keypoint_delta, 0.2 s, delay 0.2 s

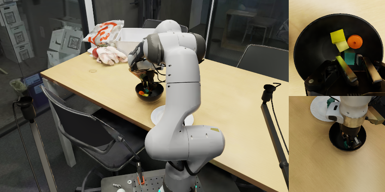R 18 808 1208, -2 100 5, -59 -5 81, 43. Camera 842, 0 57 82, 100 1 0

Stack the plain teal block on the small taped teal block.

R500499507503501499496499505
